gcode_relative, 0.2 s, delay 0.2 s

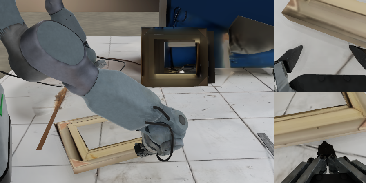R 446 -128 20, 6 67 -74, 100 -8 0, 0. L 466 238 3, 27 -59 -76, -90 -43 1, 100. Camera 115 -919 599, 34 86 -37, 93 -37 0

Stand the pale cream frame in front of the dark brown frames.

T1 G91 G1 X-4.4 Y0.3 Z-0.5 A-0.2 B-0.1 C1.1 S0.0
T2 G91 G1 X-22.7 Y-1.5 Z0.0 A-1.8 B-1.4 C1.1 S101.4
